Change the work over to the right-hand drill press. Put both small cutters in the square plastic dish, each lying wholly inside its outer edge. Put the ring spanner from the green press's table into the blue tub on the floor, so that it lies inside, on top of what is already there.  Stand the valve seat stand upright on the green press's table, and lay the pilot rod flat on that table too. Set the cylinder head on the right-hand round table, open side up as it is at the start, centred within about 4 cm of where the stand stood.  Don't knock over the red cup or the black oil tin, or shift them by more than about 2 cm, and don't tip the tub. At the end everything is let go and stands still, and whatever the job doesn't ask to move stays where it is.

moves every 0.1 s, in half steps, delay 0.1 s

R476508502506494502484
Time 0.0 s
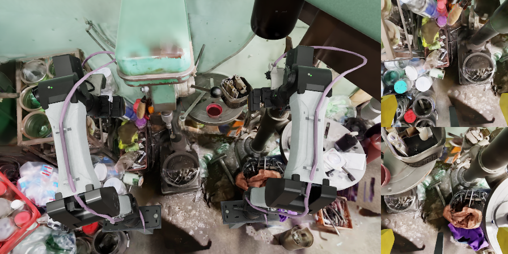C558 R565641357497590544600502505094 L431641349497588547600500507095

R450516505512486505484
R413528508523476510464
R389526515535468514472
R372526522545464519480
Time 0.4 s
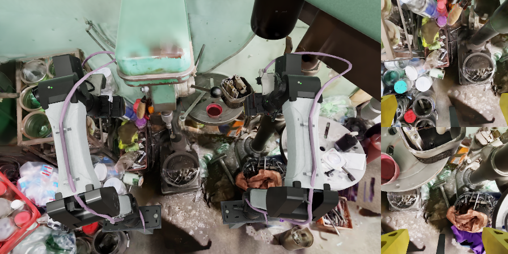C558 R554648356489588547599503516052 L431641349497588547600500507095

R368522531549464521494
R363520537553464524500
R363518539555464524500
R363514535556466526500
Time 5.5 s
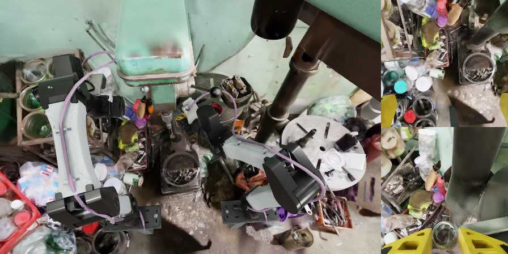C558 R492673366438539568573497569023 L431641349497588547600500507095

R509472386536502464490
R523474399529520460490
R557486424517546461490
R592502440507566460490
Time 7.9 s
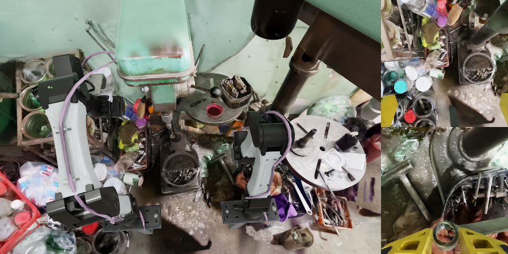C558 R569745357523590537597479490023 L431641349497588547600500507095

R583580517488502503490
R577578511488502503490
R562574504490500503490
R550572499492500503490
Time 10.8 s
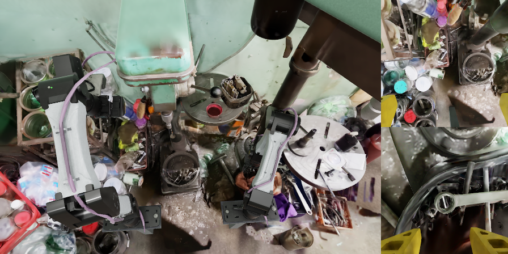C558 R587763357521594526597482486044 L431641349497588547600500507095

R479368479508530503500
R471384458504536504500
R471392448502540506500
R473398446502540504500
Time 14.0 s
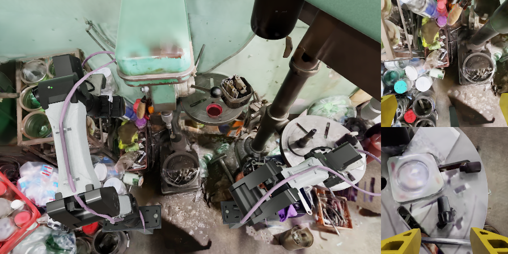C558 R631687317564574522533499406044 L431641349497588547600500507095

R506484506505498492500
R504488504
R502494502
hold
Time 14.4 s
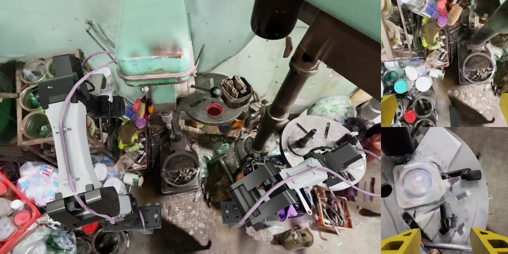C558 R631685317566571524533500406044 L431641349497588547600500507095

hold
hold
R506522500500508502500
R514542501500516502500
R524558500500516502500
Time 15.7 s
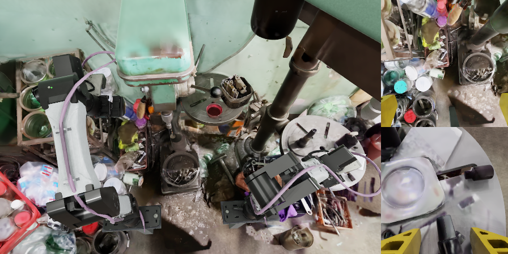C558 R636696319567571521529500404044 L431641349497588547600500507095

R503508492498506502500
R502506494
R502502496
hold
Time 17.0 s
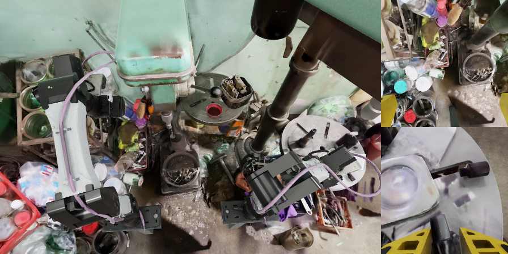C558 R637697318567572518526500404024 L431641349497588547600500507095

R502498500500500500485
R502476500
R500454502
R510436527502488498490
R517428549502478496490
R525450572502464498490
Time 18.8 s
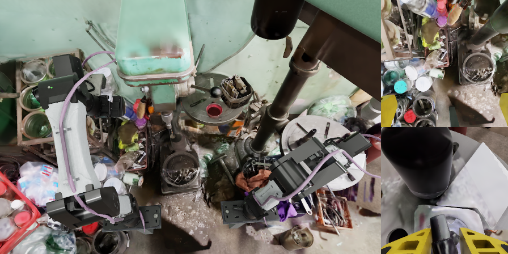C558 R646693335559572536552500415024 L431641349497588547600500507095

R489506511502492500490
R491506509502494500490
R493502508
R498500504
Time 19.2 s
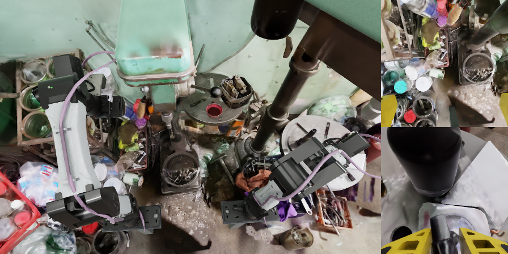C558 R645694336558572539555500416024 L431641349497588547600500507095

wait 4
R502502496
R507504492
R507506492
R505508492
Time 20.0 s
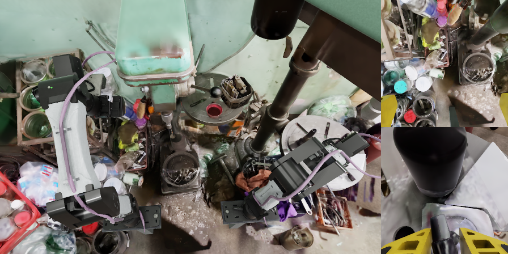C558 R645694337558571539556501417024 L431641349497588547600500507095

R502510494
R503510492
R505506492498500500514
R505506492498500500513
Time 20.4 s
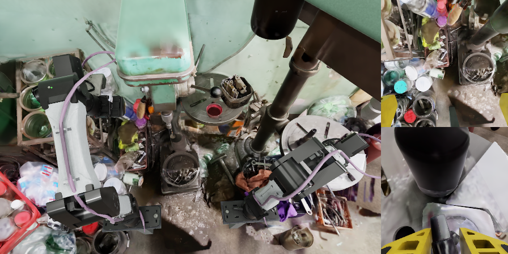C558 R645695337558571540556500417025 L431641349497588547600500507095

R505506492498502500510
R503508492
R501508492
R499508492
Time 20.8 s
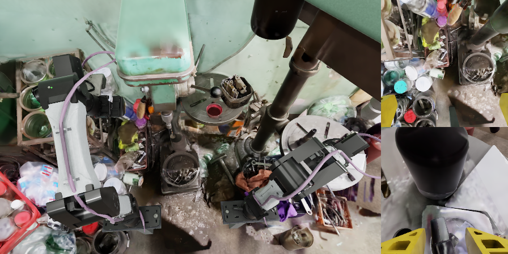C558 R646694337559570540557500418036 L431641349497588547600500507095

R497482492
R493458491
R494432474495504508500
R503400456495508510500
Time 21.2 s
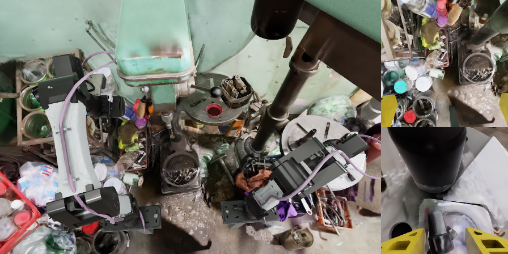C558 R644694335556573538556500417036 L431641349497588547600500507095

R513406431493514516509
R508434412488518525509
R496476410484516533507
R489498417482514537500
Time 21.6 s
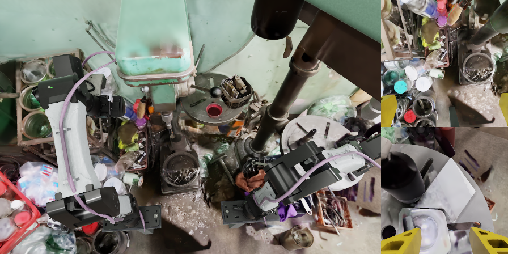C558 R651679322557577529545500411045 L431641349497588547600500507095

R490518437486510533500
R493526451488506529500
R494528476493502520500
R498522494495500512500
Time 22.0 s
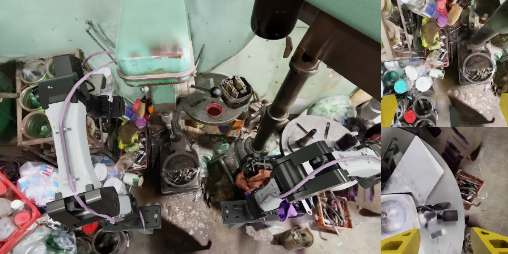C558 R651684313547586521540500408046 L431641349497588547600500507095

R500508504
R500498504
R500494504
R500492504
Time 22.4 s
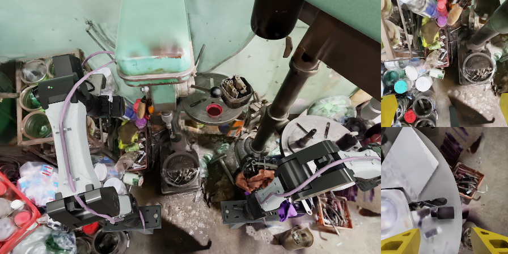C558 R651686312545587520539501408046 L431641349497588547600500507095

R500492504
R500492504
R500492504
R500492504
R500492506
R500494504
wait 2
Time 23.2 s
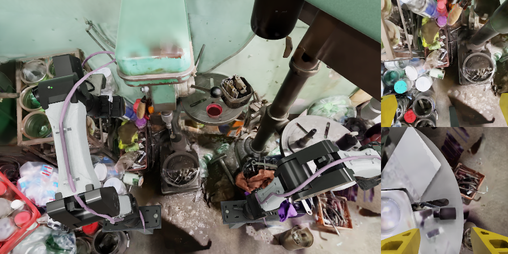C558 R651685313545587520540501408046 L431641349497588547600500507095

hold
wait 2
R506518504
R512540507
R517556511500498498500
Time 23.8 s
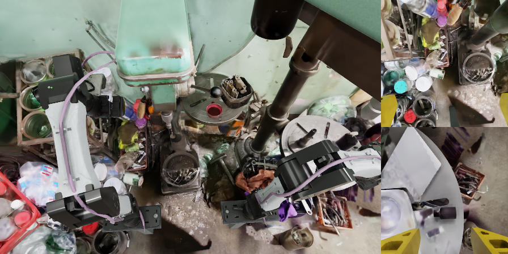C558 R652686313545587520540501409046 L431641349497588547600500507095

R515570511
R511564509
R512550507
R510530505
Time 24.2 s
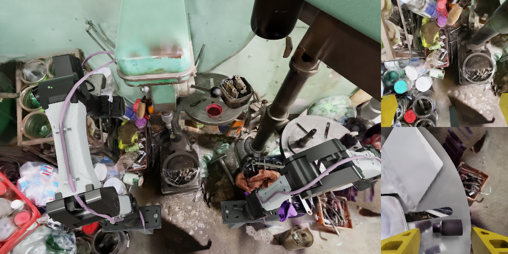C558 R654694315544587521541501409046 L431641349497588547600500507095

R504520502
R500516500
R496518498
R494520498
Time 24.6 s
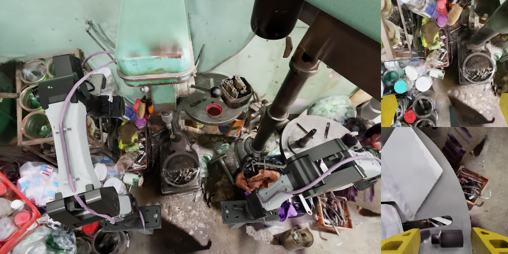C558 R655694315546586521541500409046 L431641349497588547600500507095

R492520497
R492518497
R496510500
hold
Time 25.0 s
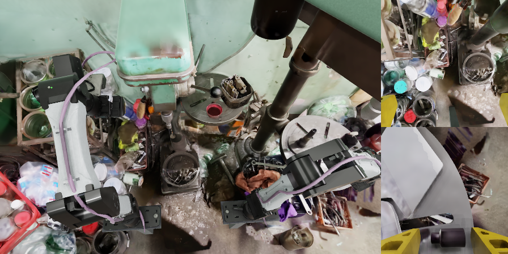C558 R654697315545587521541501409046 L431641349497588547600500507095

hold
hold
hold
hold
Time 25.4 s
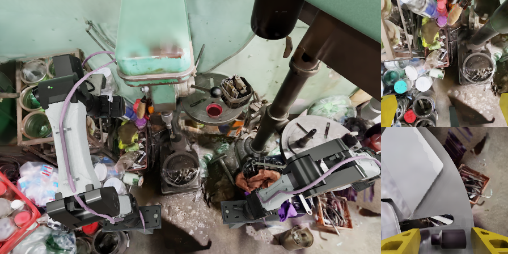C558 R654697315545587521541501409046 L431641349497588547600500507095

R500502498500500502471
R500502498500500502471
R500500498500500502484
R500500500500500502489
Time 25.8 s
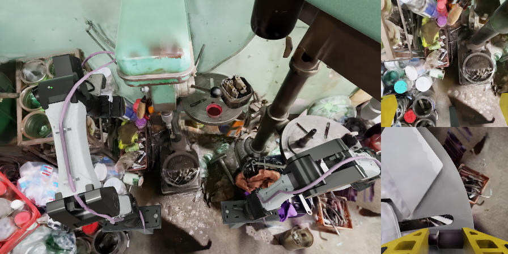C558 R654697315545587521541500409029 L431641349497588547600500507095

R498500500500500502489
R498500500500500502489
R500474500
R500448500
R493440512500480500490
R490438523502462498490
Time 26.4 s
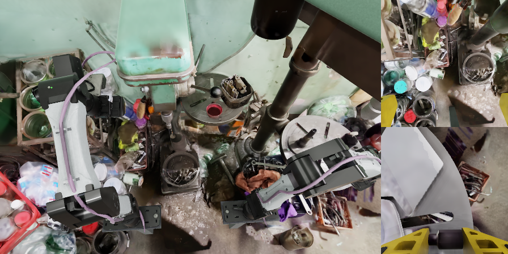C558 R654694315543588520542500409029 L431641349497588547600500507095

R478452535502444496490
R471460542502432496490
R469466546504424494490
R471468550504422494490
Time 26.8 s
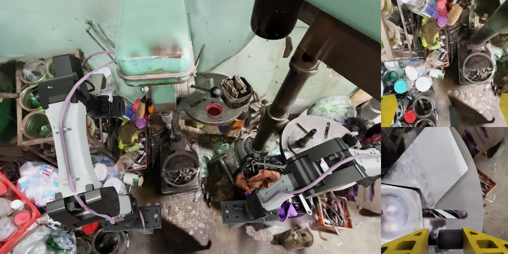C558 R651691320534589530565501424028 L431641349497588547600500507095

R473472550506422494490
R471482550506426496490
R467490546506432496490
R467492544506436496490
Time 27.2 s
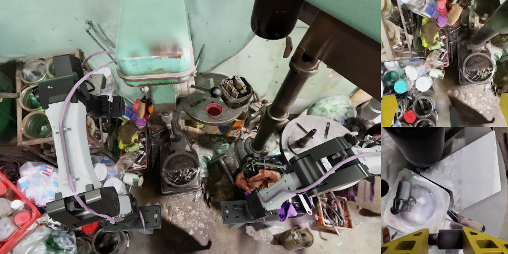C558 R647690325522589541587501450028 L431641349497588547600500507095

R474500536506450496490
R482510529508462497490
R487518521506476496490
R491522515506484498490
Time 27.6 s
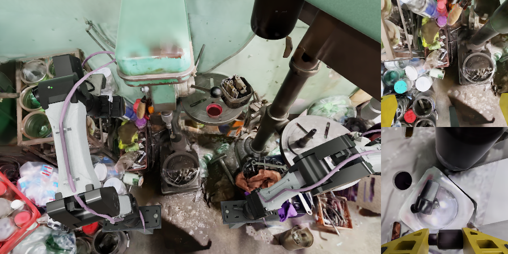C558 R645692329514588545595501467028 L431641349497588547600500507095

R491516513506490498490
R493506514506492498490
R495498512508494499490
R495494512508494499490
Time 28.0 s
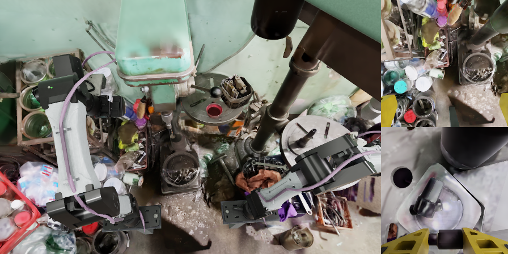C558 R644695329514588545595501470028 L431641349497588547600500507095

R493496512506494498490
R493496510506496500490
R493496508506496500490
R496496506
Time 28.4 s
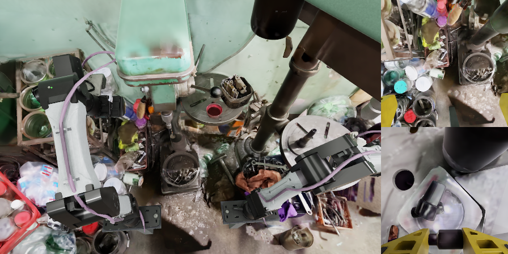C558 R644694330513587547596501471028 L431641349497588547600500507095

R498496504
hold
hold
hold
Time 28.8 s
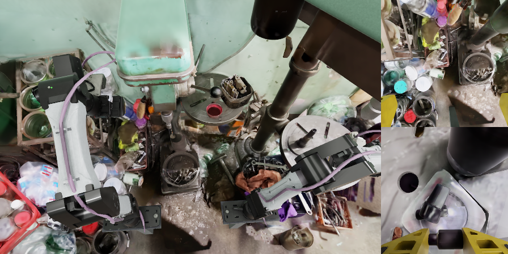C558 R644694330512587548596502472028 L431641349497588547600500507095

hold
R498500500
R498504502
R498506502
R500504502
hold
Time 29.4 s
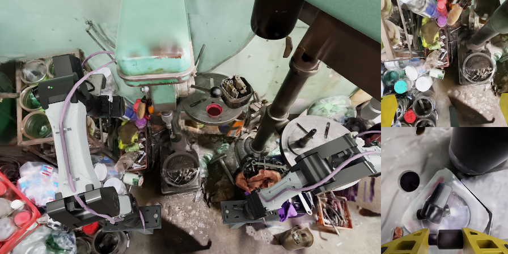C558 R643695330512587548596502472028 L431641349497588547600500507095

hold
R500498502498502498514
R500498502498502498511
R500498500498502498508
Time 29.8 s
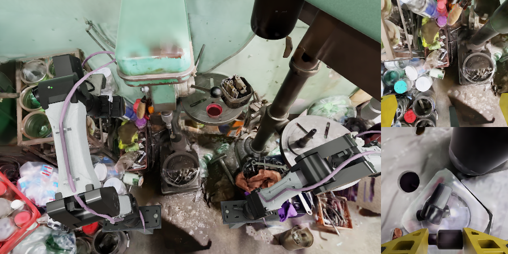C558 R643696331512587548596502473039 L431641349497588547600500507095

hold
R502496496
R502496496
R503472490
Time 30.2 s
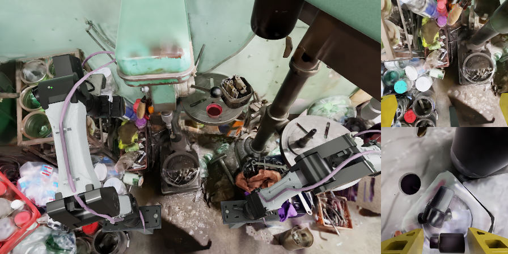C558 R643695331513587548596501472039 L431641349497588547600500507095

R501450488
R487426489512498497505
R475412490526496494505
R448426497545492491511
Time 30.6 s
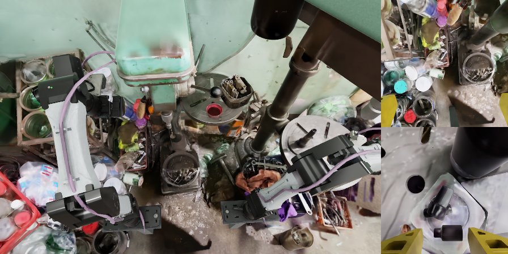C558 R642689330514586550596500472042 L431641349497588547600500507095

R429450505559486492508
R417472515567482492509
R426470523573480487505
R434462526575480481500
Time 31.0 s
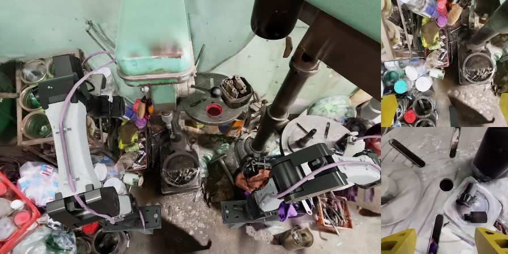C558 R629683329515568572597505474055 L431641349497588547600500507095

R438452526578480477500
R442448524576480475500
R444448522572480477500
R456452523559482480500
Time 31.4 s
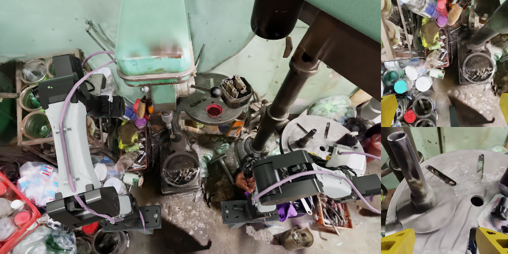C558 R617680331515539591598505482055 L431641349497588547600500507095

R468454522549482483500
R488462523533488486500
R500470524523490489500
R504478524512494493500
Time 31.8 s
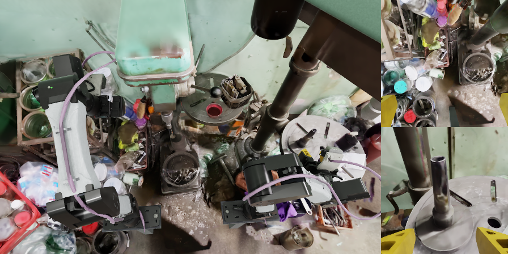C558 R613677334513522597599502486055 L431641349497588547600500507095

R506482524508494495500
R505490514506496498500
R505496508
R504502502
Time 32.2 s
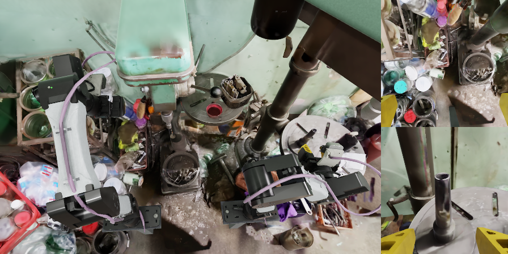C558 R614675336511518598599499489055 L431641349497588547600500507095

R502506502
R502506502
R502506502
R500506502
